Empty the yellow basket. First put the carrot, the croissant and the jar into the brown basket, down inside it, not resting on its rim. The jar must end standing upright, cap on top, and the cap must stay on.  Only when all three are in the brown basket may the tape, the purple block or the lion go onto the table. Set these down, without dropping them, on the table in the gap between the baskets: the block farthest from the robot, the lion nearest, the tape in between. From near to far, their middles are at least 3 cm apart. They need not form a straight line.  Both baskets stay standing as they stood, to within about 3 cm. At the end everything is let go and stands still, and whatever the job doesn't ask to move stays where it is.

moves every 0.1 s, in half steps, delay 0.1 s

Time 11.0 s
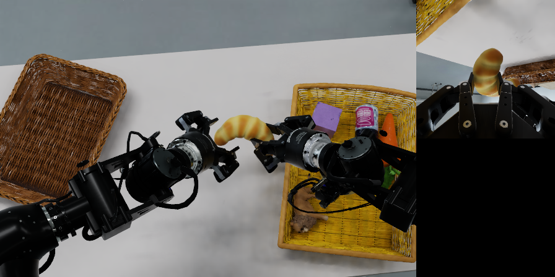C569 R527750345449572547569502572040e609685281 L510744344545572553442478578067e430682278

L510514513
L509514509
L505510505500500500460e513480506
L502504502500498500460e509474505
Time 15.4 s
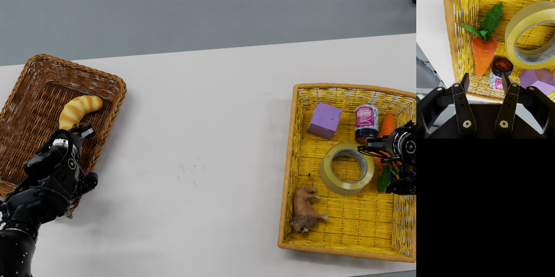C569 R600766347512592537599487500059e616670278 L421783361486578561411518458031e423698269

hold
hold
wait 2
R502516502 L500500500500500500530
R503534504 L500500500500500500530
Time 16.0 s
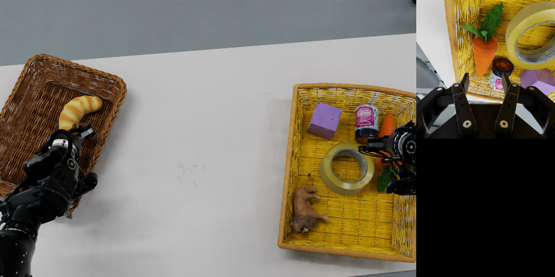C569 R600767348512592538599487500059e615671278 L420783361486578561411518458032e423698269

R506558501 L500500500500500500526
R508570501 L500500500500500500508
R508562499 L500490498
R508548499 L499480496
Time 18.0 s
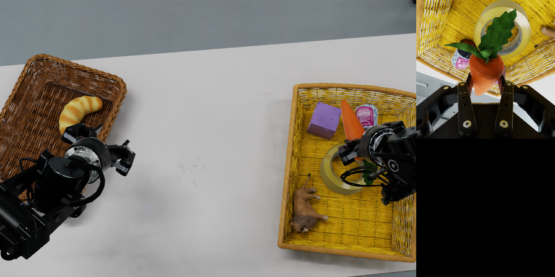C569 R576758346494590544586483548046e614664279 L454749345517577561416479550060e408671262

R377470496517434494490 L570468477510552517500
R376476494517436492490 L569468479512552518500e515458510
R376482492519438492490 L571470481514550518500e521460513
R376484494521438493490 L575468481516552518500
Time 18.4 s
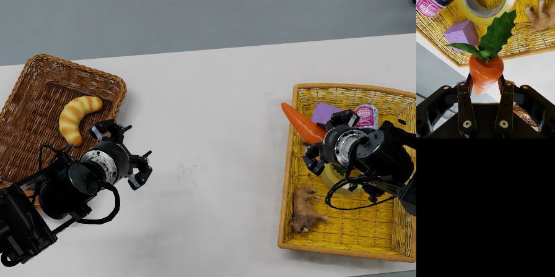C569 R552752346476585547554471579046e606660283 L468742340529575559444463575060e410665263

R376488494523438493490 L575474483516550516500
R375488496525440493490 L570478485516546516500
R384492495527444493490 L564488490516540514500
R390494496527448493490 L559494493515536512500
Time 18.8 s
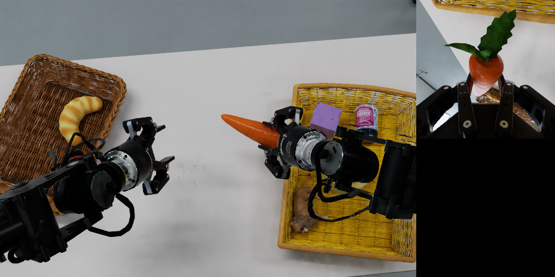C569 R527750345459578548515454588046e595660288 L482737337540572556477448583060e415660266

R410498495523458495490 L547504498511530509500
R424498496519466496490 L536508505509524507500
R450500500515476496490 L521512507507516505500
R464500499510484497490e483514504 L513512506503512504500
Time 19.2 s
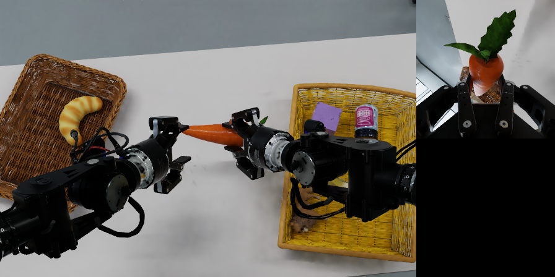C569 R509749345448572546489441580046e585661291 L491738338546570554497440580060e419660269

R484500500504494499490e498512502 L506510503502506502500
R494504497 L502504500
L500504498
hold
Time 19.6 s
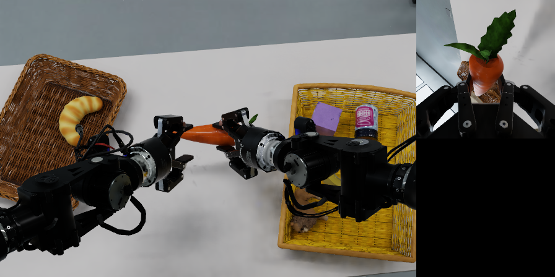C569 R506749345447571546484438577046e584663291 L492739338547570553501439579060e420661271

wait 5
L511514509
L520528519498500500500
L523534523
L521534523
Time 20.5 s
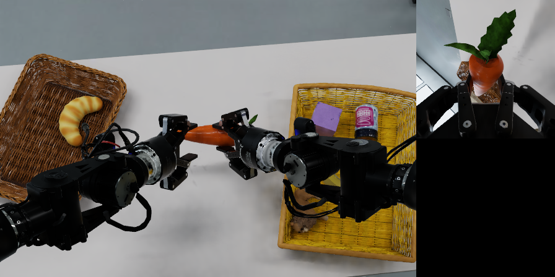C569 R506749345447571546484438577046e584663291 L494742340548570553501439579060e422662272

L518526518
L514520514
L507510507500500500460
L504502502500500500460
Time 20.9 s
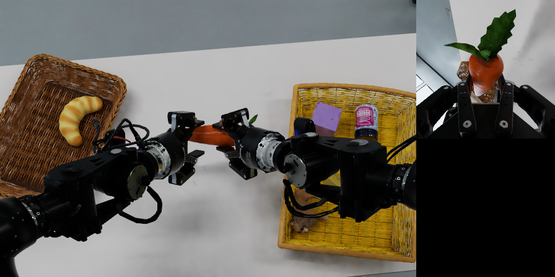C569 R506749345447571546484438577046e584663291 L497747344548571552501440580054e427666276

L502498502500500500460
L500500500500500500468
L500500500498500500469
L500500500498500500469
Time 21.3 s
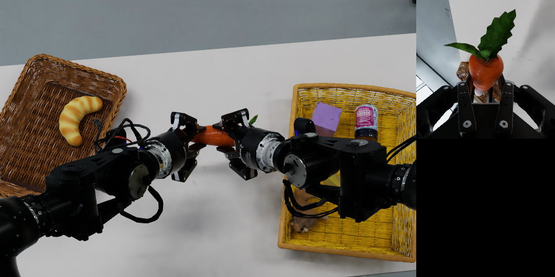C569 R506749345447571546484439577046e584663291 L498747344548570553501440580031e427667276

L500500500500500500469
hold
hold
R500498500500498500520
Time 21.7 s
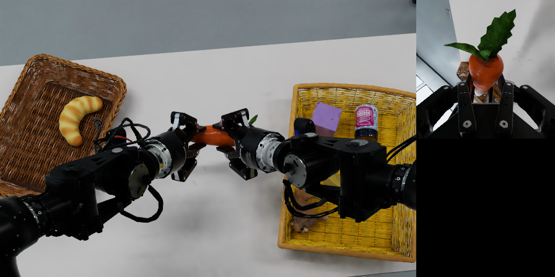C569 R506749345447571546484439577046e584663291 L498747344548571552501440580031e427667276

R500498500500498500520
R507490495500500500517
R516484488
R524474483 L486500500498494500490
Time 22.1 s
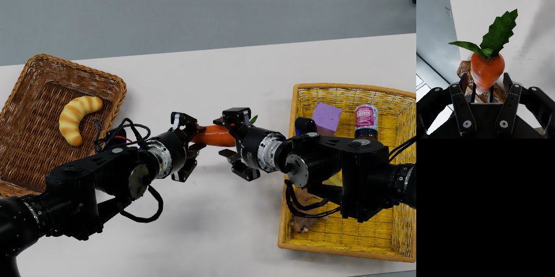C569 R507748344446571546484438577064e585662291 L498748344548571552501440580031e427667276

R529466479 L470502500494488497490
R546476488502500498500 L437506502491476493490
R559488497505498495500 L413508503487468490490
R585508511512492485500 L385512501485460490490
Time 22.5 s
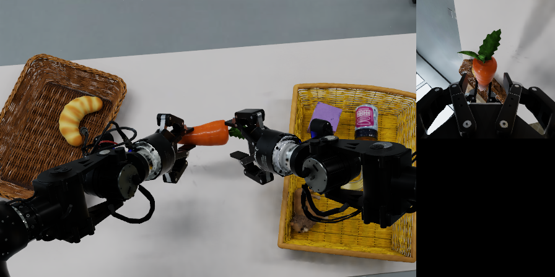C569 R514742341447571546483437576064e592657288 L489749344544572554490445583031e423667273

R598516519521488478500 L373514502483454488490
R612526526524486471500 L365516501484450486490
R609530528524484467500 L367516503486450486490
R611532532527484463500e530506490 L365518503488450486490e454520452
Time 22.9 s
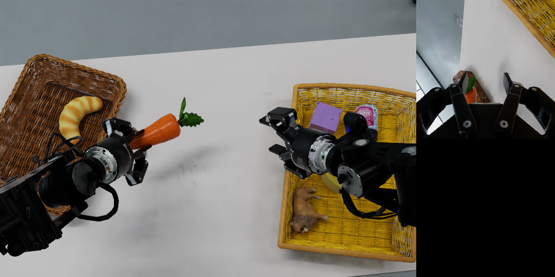C569 R533746346454571553465431563064e599654285 L464752344533575557458457580031e412668265

R611534534525482463500e529512492 L365520503488450486490e459522454
R615540533521484462506 L365526499488448484490
R615542533521484462506 L365526499490450485490
R611542534519484460505 L365530501494450485490
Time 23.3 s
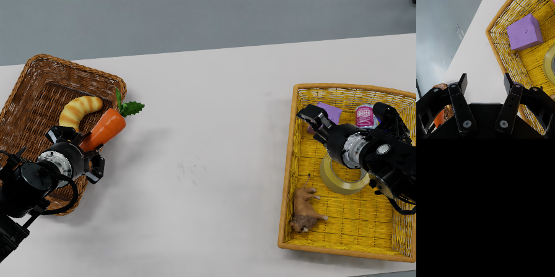C569 R555751354465571561439433543067e603655284 L438756344520577560428470563031e405671258

R611544534519484460500 L367532501494448485490
R607542534517484460500 L371538500494450485490
R609546532515484458500 L373542500496450485490
R597542531513486461500e503540504 L393552500500462488490
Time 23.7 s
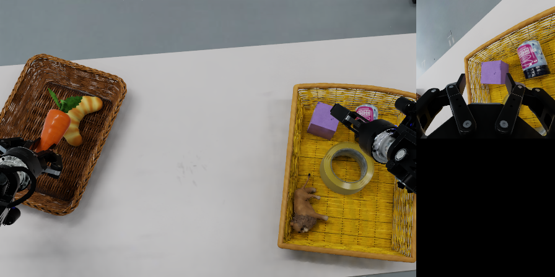C569 R577758362477570568418449525070e603660285 L411763345507578562407482533031e403676254

R587540525511488465500e506542503 L415558501499474492490
R572532519508492471500 L448564499499486496490
R561528514505492476500 L473564503e521558513
R541520509502494484500 L496554501e519550510
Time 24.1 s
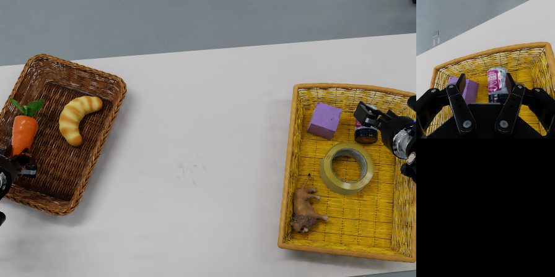C569 R593764368487568572406468513070e602667286 L396774345501578562403487518031e405684256

R531518506502496488500 L498542498
R514512502501498492500 L500528500
R506508497 L500522502
R502504496 L500510502
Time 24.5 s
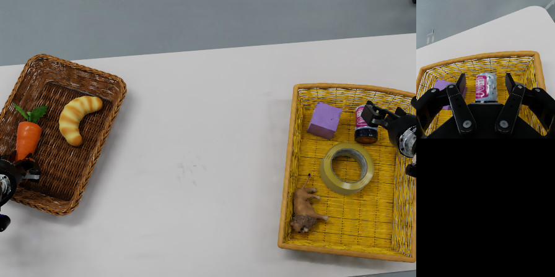C569 R597766369490567573404474511070e602670287 L396782345501578562402487517031e408691258

R502504496 L502504500
R502504498 L502502498
R502504498 L500502498
hold
R502502498 L502502498
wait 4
R496518503 L500502498500500500526
R493534509 L500502498500500500526
